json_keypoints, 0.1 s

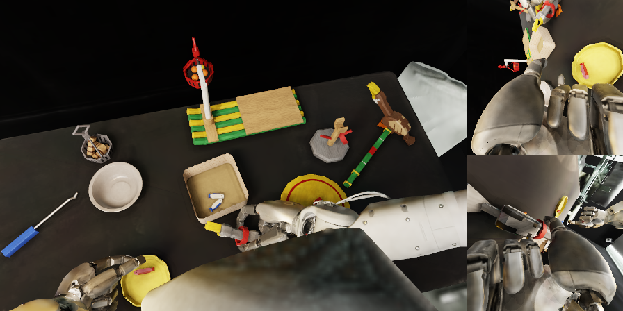R 310 -15 43, -24 65 -72, -90 12 41, 40, tips -57 -65 201, -55 -117 202, -28 -75 100, -8 -78 94, 10 -86 82. L 293 212 108, 23 -82 -52, 19 56 -80, 43, tips -50 70 197, -49 123 197, -26 77 97, -6 80 93, 13 86 84. Camera 180 34 788, 41 -8 -91, -20 -98 0
{"right": {"points": [338.5, -93.7, 129.4, 337.1, -18.8, 30.9, 282.5, -11.5, 55.8], "thumb": [-57.4, -65.5, 201.4], "index": [-54.8, -117.2, 201.9], "middle": [-28.3, -74.7, 99.6], "ring": [-8.4, -78.0, 93.7], "little": [9.9, -85.9, 81.8]}, "left": {"points": [264.6, 310.3, 170.3, 298.8, 229.6, 82.5, 286.7, 194.0, 133.1], "thumb": [-50.0, 70.1, 197.1], "index": [-48.6, 122.6, 197.4], "middle": [-25.9, 77.2, 97.3], "ring": [-5.6, 79.5, 93.1], "little": [13.2, 86.3, 83.9]}}

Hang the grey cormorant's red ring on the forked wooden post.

{"right": {"points": [341.3, -84.5, 142.5, 321.7, -7.2, 52.3, 303.6, -4.8, 60.5], "ring": [-8.4, -78.1, 93.6]}, "left": {"points": [264.6, 310.1, 170.3, 299.1, 230.0, 81.6, 286.5, 193.1, 134.2], "thumb": [-50.0, 70.3, 197.1], "index": [-48.4, 122.3, 197.3]}}
